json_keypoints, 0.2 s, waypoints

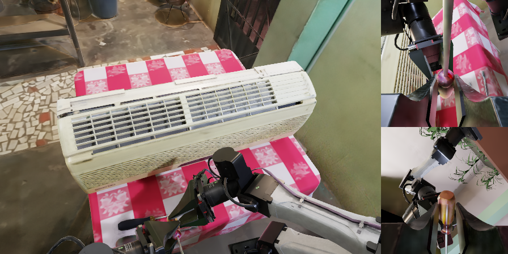R 109 -46 189, -10 92 -39, -67 -35 -65, 24. L 78 -38 216, 14 -98 -17, -72 2 -69, 22. Camera -20 15 777, 54 -22 -81, -23 -97 11
{"right": {"points": [120.3, -155.5, 235.5, 123.7, -37.8, 203.4, 94.0, -53.2, 174.4]}, "left": {"points": [61.0, 79.2, 236.3, 62.5, -37.6, 201.6, 93.1, -38.2, 230.7]}}

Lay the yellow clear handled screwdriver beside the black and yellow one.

{"right": {"points": [120.3, -155.5, 235.5, 131.7, -33.7, 211.1, 86.0, -57.3, 166.7]}, "left": {"points": [61.0, 79.2, 236.3, 70.6, -37.7, 209.2, 85.0, -38.0, 223.0]}}
